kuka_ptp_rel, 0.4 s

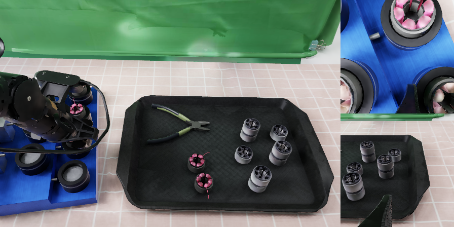R joints 0 -3 2 4 22 -3, 174 -293 138, 95 2 -31, 3 -100 0, 100. L joints -13 97 -55 -2 26 2, 373 211 68, 41 -10 -91, -23 -97 0, 55. Camera 17 28 521, 68 -2 -73, 0 -100 2

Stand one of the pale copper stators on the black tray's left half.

L: PTP_REL {A1 0.46, A2 0.16, A3 -0.37, A4 -1.38, A5 0.55, A6 1.69}
L: GRIP(27.2)
